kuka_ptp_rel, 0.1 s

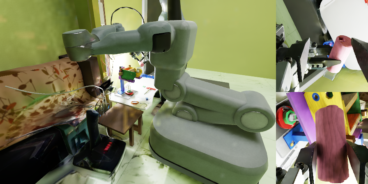R joints -95 -59 -6 122 -26 18 64, 311 -208 261, 28 81 -51, 25 45 85, 34. L joints -22 -51 51 -120 8 -36 46, 265 -131 321, -22 -70 -68, 40 57 -72, 49. Camera -223 800 567, 44 -77 -46, -87 -49 -1

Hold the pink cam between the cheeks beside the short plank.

R: GRIP(0.0)
L: PTP_REL {A1 -0.36, A2 -1.43, A3 -0.01, A4 0.53, A5 2.75, A6 -1.19, A7 0.24}
L: GRIP(48.0)
